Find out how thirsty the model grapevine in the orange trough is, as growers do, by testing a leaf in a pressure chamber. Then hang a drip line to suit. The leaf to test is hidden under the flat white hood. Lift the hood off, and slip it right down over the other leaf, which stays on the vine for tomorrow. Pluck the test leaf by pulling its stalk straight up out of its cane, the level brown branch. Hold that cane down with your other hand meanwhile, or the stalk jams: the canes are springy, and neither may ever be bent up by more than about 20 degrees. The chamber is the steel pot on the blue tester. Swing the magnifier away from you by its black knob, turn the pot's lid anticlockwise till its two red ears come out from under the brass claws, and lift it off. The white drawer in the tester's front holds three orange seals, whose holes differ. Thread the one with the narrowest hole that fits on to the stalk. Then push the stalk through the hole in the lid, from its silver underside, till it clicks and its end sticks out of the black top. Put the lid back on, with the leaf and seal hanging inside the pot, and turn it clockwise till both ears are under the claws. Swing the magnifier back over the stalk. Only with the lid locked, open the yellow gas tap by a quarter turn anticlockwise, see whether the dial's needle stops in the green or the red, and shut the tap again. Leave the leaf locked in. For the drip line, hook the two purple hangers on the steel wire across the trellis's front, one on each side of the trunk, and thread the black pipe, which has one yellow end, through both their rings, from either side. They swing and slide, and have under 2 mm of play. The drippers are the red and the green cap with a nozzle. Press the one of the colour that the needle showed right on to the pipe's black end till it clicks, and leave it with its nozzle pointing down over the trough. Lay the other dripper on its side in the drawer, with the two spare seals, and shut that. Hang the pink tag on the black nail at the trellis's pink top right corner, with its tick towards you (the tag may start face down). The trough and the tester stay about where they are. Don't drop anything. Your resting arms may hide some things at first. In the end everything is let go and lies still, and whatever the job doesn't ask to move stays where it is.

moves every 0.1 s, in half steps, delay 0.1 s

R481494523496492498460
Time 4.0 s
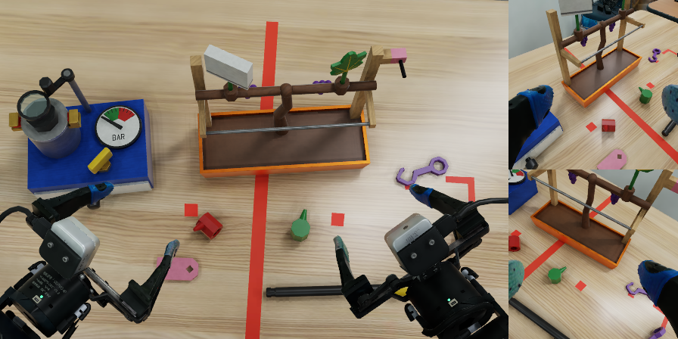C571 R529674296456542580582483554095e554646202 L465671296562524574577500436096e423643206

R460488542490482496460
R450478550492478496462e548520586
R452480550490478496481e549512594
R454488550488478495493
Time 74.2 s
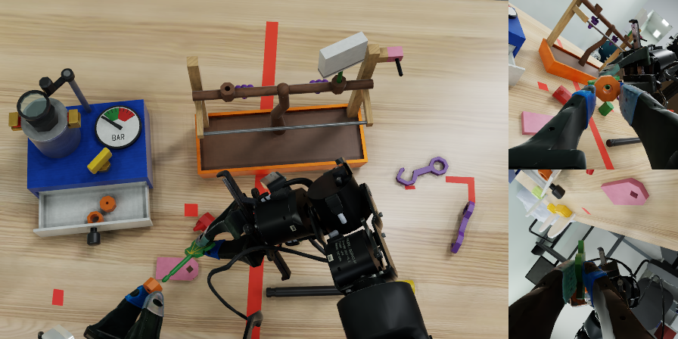C571 R476703292415551485548560435004e532661249 L465697279542488590565434461021e428653215

L510502510e493504518
L508504510e491504520
L513504511
L515506515
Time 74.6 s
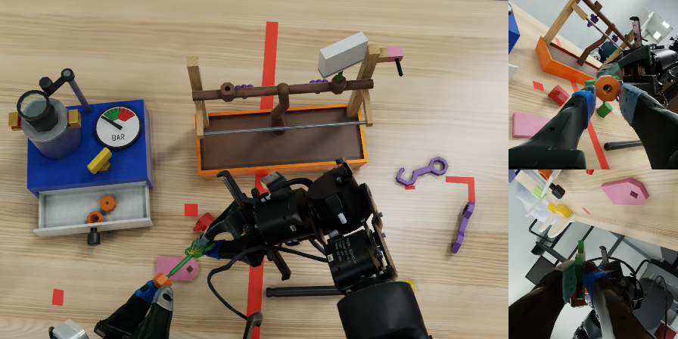C571 R476703292415551485548560435004e532661249 L467698281541488590564433462021e428654218

L515506519
L515504517
L511504513
L509504512
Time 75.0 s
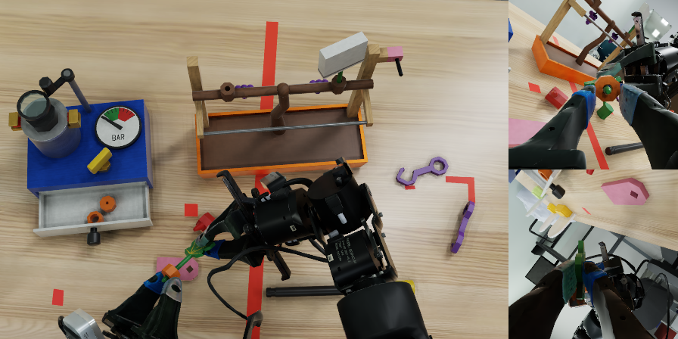C571 R476703292415551485547560435004e532661249 L470699284542488590564434461021e429656219

L511504513
L511504513e499506518
L511504511e497506520
L508502508
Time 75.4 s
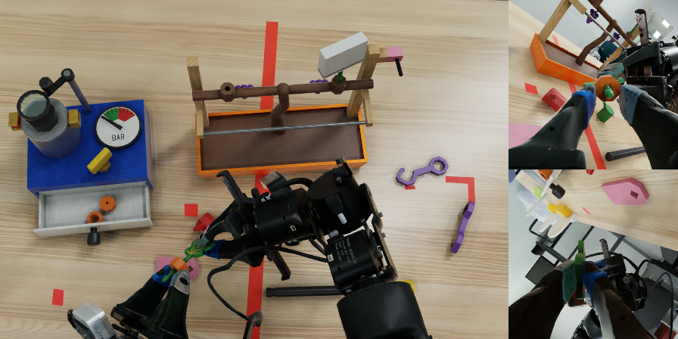C571 R476703292415551485547560435004e532661249 L472700286541488590564433462021e430657221

L502502504
hold
hold
hold
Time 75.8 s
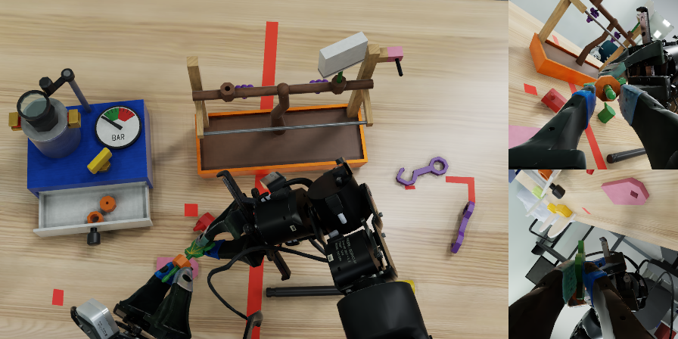C571 R476703292415551485548560435004e532661249 L473700287542488590564434462021e431657223

hold
L500500500500502500514
L500500500500502500514
L500500500500500500511
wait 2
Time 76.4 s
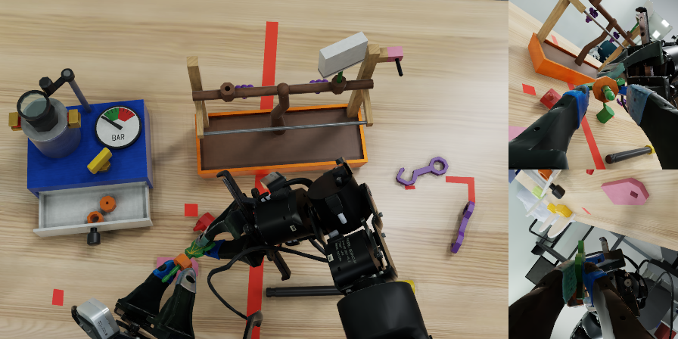C571 R476703292415551485548560435004e532661249 L473700287542488590564433461034e430657223

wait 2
L487504475
L475506449
L471512435
L473514433
